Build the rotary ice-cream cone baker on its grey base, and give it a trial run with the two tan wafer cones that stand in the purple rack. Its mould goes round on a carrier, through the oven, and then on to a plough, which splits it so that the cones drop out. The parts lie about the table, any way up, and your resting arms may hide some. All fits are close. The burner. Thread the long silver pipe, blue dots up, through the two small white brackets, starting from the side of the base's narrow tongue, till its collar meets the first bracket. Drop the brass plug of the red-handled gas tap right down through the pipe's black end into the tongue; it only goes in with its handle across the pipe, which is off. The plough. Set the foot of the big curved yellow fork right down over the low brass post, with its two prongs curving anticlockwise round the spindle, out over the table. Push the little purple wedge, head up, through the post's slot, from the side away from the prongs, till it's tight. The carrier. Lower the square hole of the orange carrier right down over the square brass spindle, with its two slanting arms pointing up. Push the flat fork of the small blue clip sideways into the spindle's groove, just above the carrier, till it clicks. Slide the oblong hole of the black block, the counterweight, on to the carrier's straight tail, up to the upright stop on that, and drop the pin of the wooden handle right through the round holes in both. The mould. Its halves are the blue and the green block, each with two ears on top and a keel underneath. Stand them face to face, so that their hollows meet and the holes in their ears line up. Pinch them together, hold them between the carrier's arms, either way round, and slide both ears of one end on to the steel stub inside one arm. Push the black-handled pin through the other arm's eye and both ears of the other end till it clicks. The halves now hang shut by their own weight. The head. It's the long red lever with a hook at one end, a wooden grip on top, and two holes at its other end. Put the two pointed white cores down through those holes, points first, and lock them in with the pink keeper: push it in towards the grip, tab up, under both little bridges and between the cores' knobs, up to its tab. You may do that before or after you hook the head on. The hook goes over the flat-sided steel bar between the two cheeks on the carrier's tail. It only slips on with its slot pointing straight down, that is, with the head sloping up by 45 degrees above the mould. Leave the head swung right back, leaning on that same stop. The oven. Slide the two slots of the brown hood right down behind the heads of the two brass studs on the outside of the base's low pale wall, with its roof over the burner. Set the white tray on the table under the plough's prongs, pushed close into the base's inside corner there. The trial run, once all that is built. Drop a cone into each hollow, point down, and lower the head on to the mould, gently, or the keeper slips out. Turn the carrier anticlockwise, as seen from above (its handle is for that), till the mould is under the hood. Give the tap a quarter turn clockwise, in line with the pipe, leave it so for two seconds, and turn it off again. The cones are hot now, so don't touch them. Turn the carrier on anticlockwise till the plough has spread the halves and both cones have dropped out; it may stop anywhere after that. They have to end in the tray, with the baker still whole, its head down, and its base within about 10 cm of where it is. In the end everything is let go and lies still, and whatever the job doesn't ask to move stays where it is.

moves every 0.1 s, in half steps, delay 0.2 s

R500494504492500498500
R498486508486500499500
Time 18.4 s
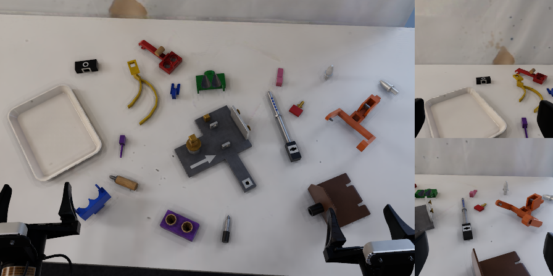C564 R565670297492523597600504507100 L419662305493511599600507507100

R497478518474500497500
R497474526466498498500
R490478535460496498460
R484482541458492498460
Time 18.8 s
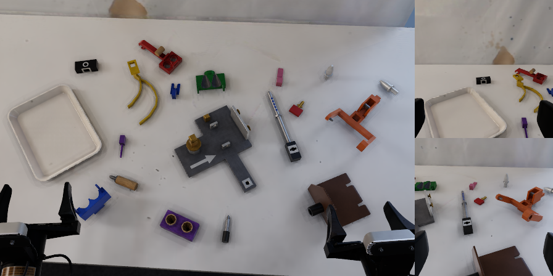C564 R564668299492536593600504507100 L419662305493511599600507507100

R472490544458488498465
R462496544458482496484
R454504544460480494495
R446510545460478494500
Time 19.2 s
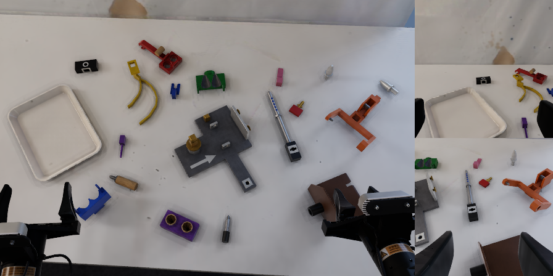C564 R561666306488558581599506510051 L419662305493511599600507507100

R440518543460478492500
R438524543459480490500
R436530541461480488500
R436536539461482488500
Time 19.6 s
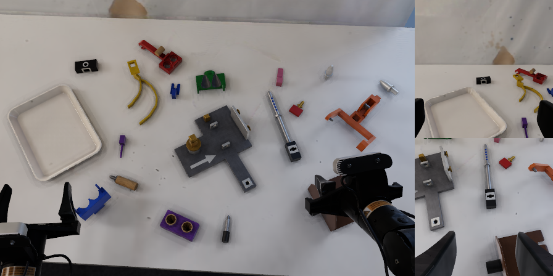C564 R551669313481575563597507521051 L419662305493511599600507507100

R457526526473488489500
R457532522475488489500
R449536525473486487500
R455532520477488489500
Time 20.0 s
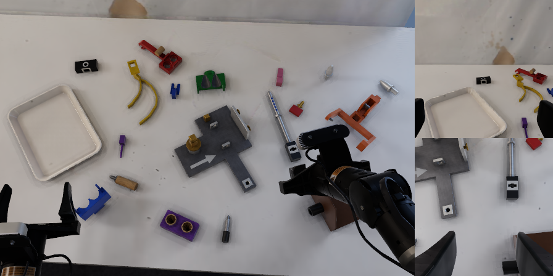C564 R542674318481587546596506528051 L419662305493511599600507507100

R453538517477488487500
R449546517475486485500
R453544515477486485500
R452548511477486485500
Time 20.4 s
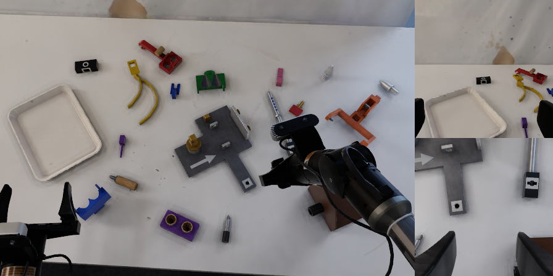C564 R533681321484594531594505535051 L419662305493511599600507507100

R450554507477488483500
R452554505477488483500
R458554502481490485500
R468548502483490487500
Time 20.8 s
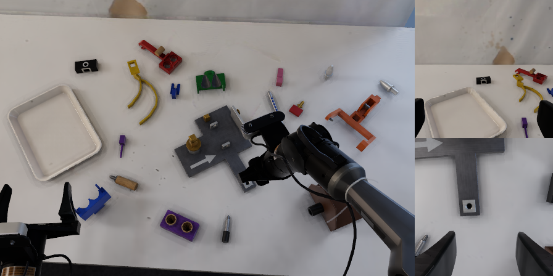C564 R524691323490598517591502541051 L419662305493511599600507507100

R474542499487492489500
R480534499489494491500
R488530501494496492500
R494524502498498496500
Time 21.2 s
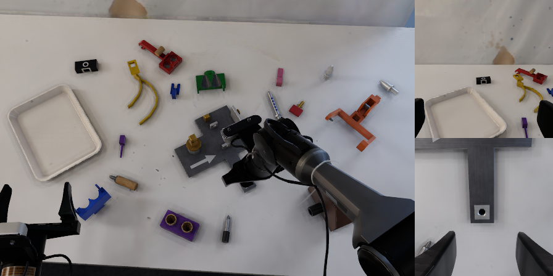C564 R519698323494599509589501545051 L419662305493511599600507507100

R498520502
R500518502
R500518502
R500520502
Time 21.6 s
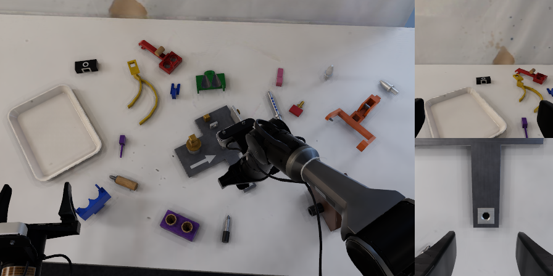C564 R519701323496600507589501545051 L419662305493511599600507507100

R500522502
R500520502
R500514500
R500508500
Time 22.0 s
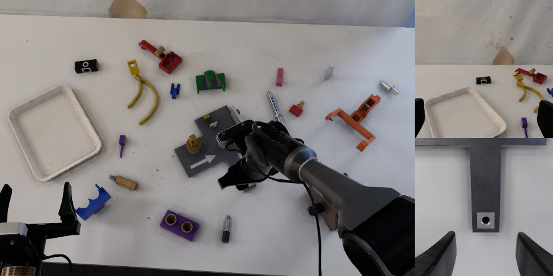C564 R519704323496600507589501545051 L419662305493511599600507507100

R500506500
R500506500
R500504500
R500504500
R500504500
R502504500
R500504500
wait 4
R500520502
R498538504500498500500
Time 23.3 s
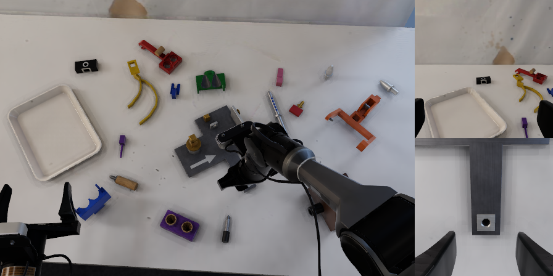C564 R518705323496600507589500545051 L419662305493511599600507507100

R498548504
R496550504
R496540504
R496530502
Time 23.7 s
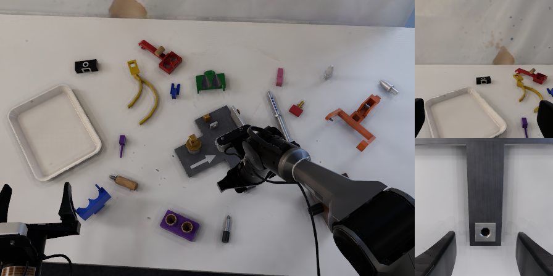C564 R518712324497600507589500545051 L419662305493511599600507507100

R498520500
R498514500
R500508500500498500460
R500504498500498500460
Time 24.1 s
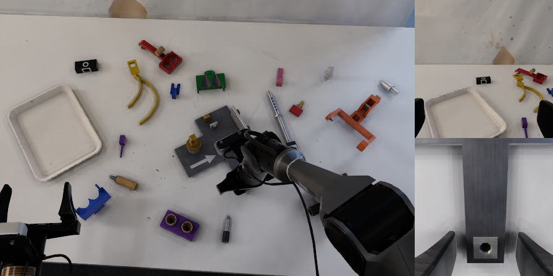C564 R518716324496600507589500545051 L419662305493511599600507507100

R500502498500498500465
R500502498500498500469
R500502498500498500469
R500502498500498500469
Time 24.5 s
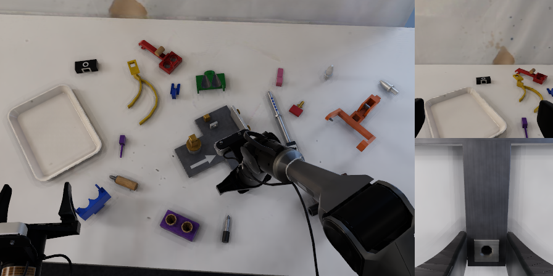C564 R518716324496600507589500546032 L419662305493511599600507507100

R504502502500496500490
R506502504500492500490
R510500507500486500490
R511500509500482500490
R517500513502476500490
R519500517502472500490
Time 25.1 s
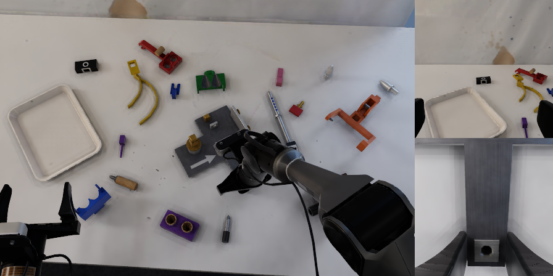C564 R518716325496600507587500548032 L419662305493511599600507507100

R519500521502468500490
R517500523502468498490
R517500523502468498490
R515500525502466500490
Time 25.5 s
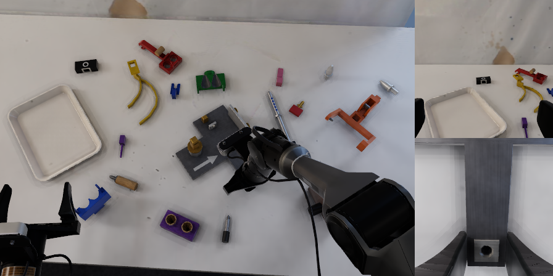C564 R521716327495600507582500558032 L419662305493511599600507507100

R515500527500464500490
R515498527500464498490
R513500525500466498490
R511500525500466500490
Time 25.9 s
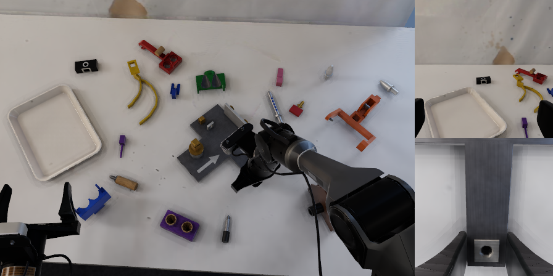C564 R524716330494600506573500568032 L419662305493511599600507507100

R511498525502466500490
R509498526502466500490
R509500526500466498490
R509498526500464498490
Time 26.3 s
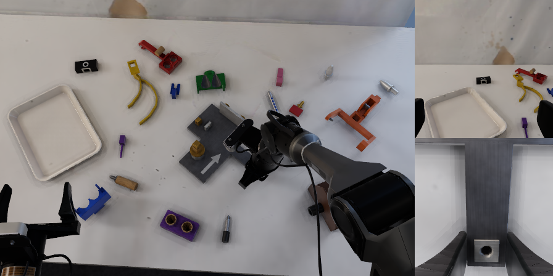C564 R526716334493600506565500576032 L419662305493511599600507507100

R509498526500464498490
R509498524500464500490
R505498518500472500490
R505498516500474500490
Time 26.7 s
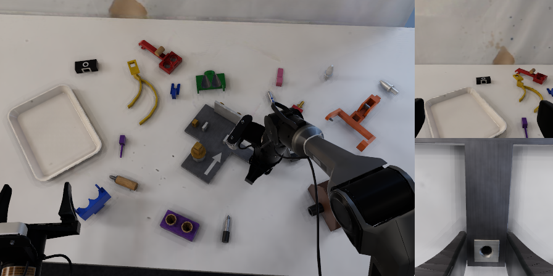C564 R528716338493600505554500584032 L419662305493511599600507507100

R505498516500474500490
R505498516500472498490
R503498516500474498490
R503498514500474498490
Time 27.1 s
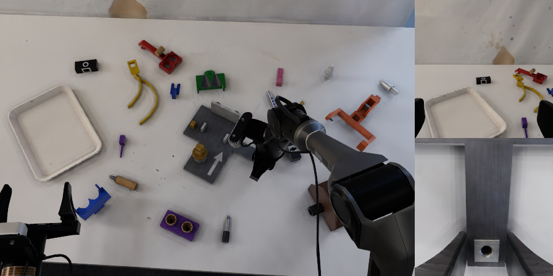C564 R529716340492600504547500588032 L419662305493511599600507507100

R505498512500478500490
R505498510500480500490
R502498506500482500490
R500498504500484498490
